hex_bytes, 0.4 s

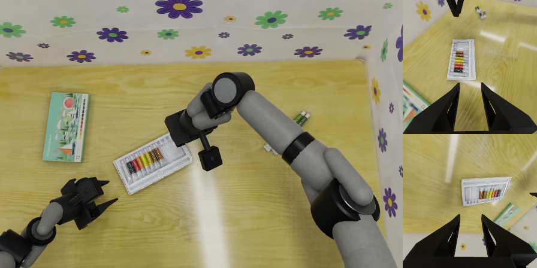R -48 965 221, -28 96 -6, -85 -28 -45, 44. L -220 994 86, 67 65 37, 48 1 -88, 43. Camera 1081, 0 97 22, 100 0 0

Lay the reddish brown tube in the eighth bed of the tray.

done
